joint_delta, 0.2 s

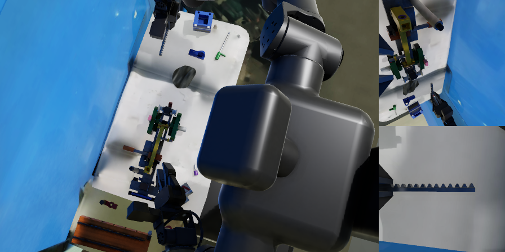R joints -17 -55 33 -78 30 3 68, 389 -446 16, 1 0 -100, 100 9 1, 10. L joints 36 61 -22 -140 73 12 11, 213 66 159, 46 -73 -50, -33 -66 67, 27. Camera 124 99 1150, 6 -18 -98, -95 -32 0

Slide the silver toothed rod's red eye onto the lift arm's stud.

R506492496486496507504490 L500500500500500500500502
